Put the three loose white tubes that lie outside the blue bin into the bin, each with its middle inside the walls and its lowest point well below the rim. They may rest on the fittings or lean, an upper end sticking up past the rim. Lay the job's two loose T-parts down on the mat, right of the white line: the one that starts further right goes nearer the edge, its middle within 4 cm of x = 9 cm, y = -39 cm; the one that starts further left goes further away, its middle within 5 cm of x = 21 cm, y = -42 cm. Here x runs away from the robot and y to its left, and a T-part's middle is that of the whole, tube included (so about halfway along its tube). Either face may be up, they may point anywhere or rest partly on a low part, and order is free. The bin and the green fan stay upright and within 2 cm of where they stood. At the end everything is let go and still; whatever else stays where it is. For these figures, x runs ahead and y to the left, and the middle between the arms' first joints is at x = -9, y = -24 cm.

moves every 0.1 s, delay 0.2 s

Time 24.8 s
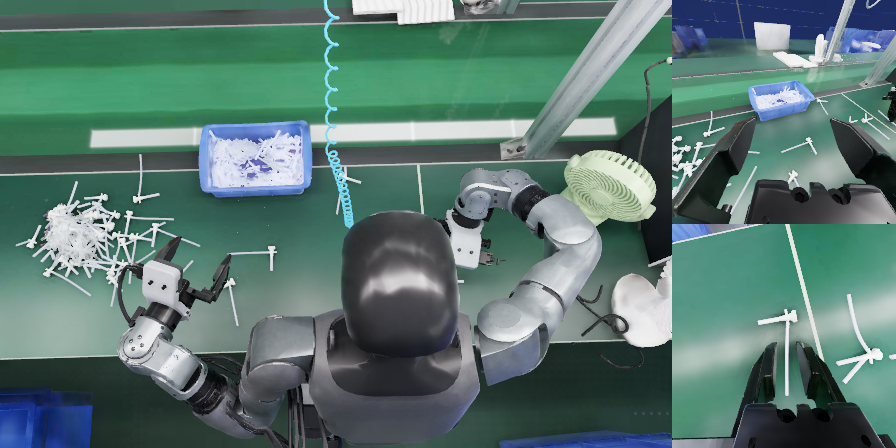C572 R555745304493587452403504523022e582677299 L445702303541527587591490460082e466709242

R504502499
R503502500
R503502499
R502501499
hold
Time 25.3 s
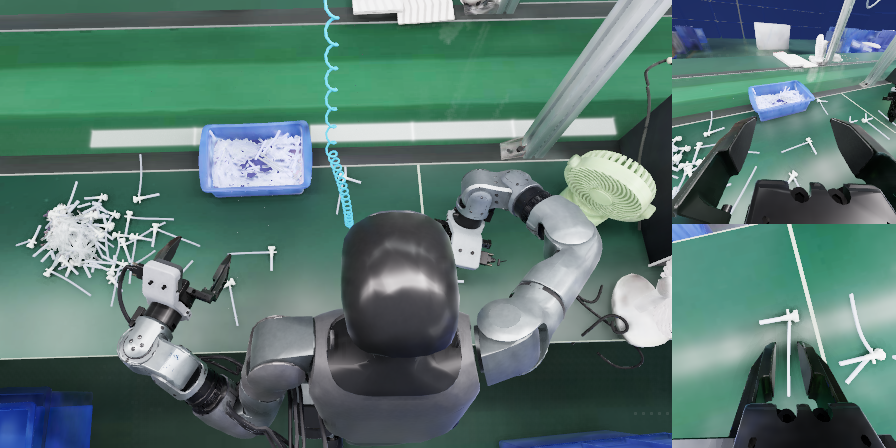C572 R556745304493587452403505523022e582677299 L445702303541527587591490460082e466709242

hold
hold
hold
R500484497 L489507497494499503483
R500468495 L478515494487499506483
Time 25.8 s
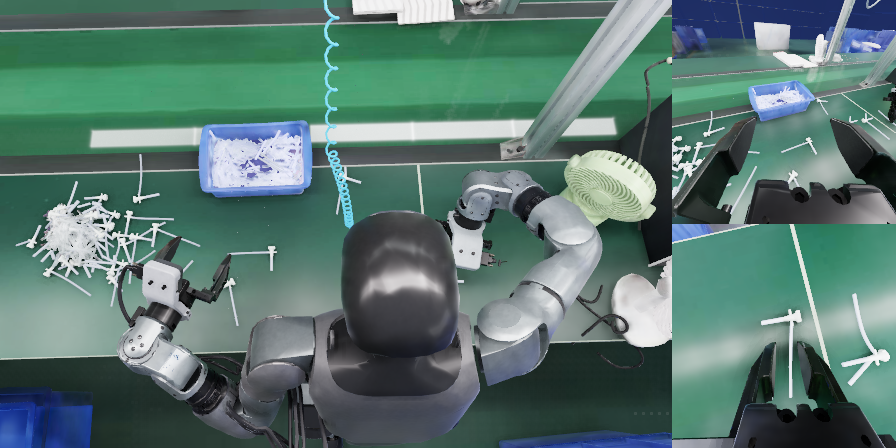C572 R556745304493587452403505523022e584675298 L445702303541527587591490460082e464708241

R501453478500499501500 L464535491477499511466
R502448462499497501500 L456551489470498514474e472470485
R502459456499497501500 L454560485467502516467e470467490
R499472459498496502500 L455561484468506516478
R498486474498497502500e506483487 L463550487477506512489
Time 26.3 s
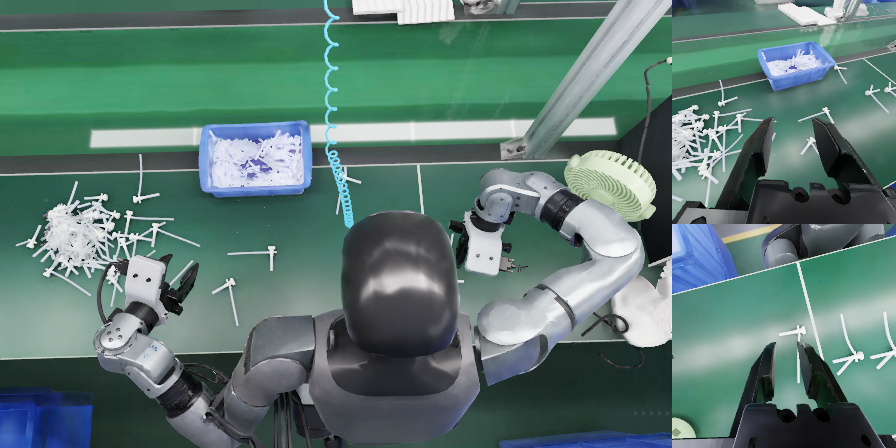C572 R560727296495589454403507523022e591665292 L431716298534562571592491463032e456701238

R497493488e500489497 L470540488483504509500
R497499495 L484522492492502504500e491490503
R499501495 L492509496497501502500e495491499
R499500498 L498501499
R498500499 L498498502
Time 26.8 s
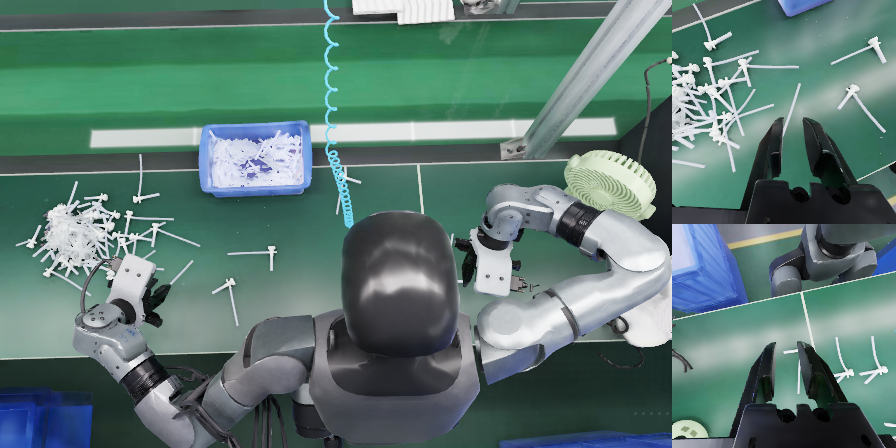C572 R560724290496588453402506520022e594658287 L420731293530581551591492459021e449694240

R498500499 L498497502
L498497502
L498498501
L499498501
L499498501
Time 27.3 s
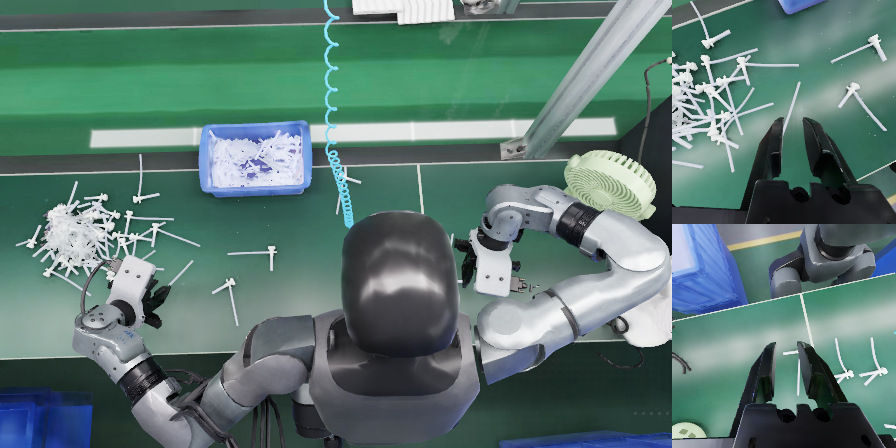C572 R559724289495588452402505520022e593659287 L420731294530580552591492459021e448693239

hold
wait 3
L499508501
L499515501500502500500
L499523501499503501500
L500527499498503500500
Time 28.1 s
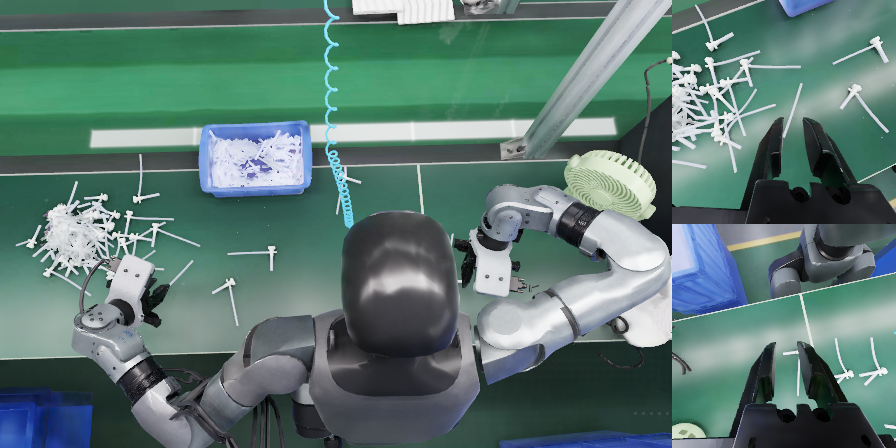C572 R559724289495588452402506520022e593659287 L419731295530579553591493459021e448693240

L500524498
L501520497e499500502
L502515497e499498500
L503511498
L502506500500501500480
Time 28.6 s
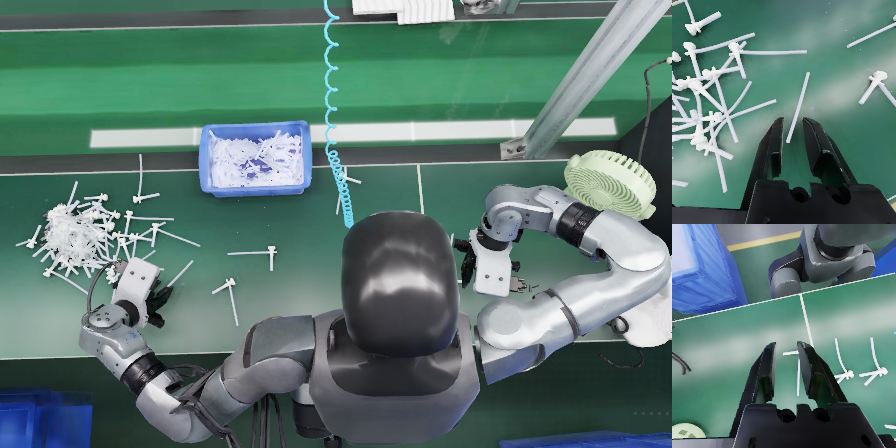C572 R559724289495588452402506520023e593659287 L419740295531581551590493457021e448695243

L502504500500501500480
L501504499499500500493
L502504499
L502504498
L502503498
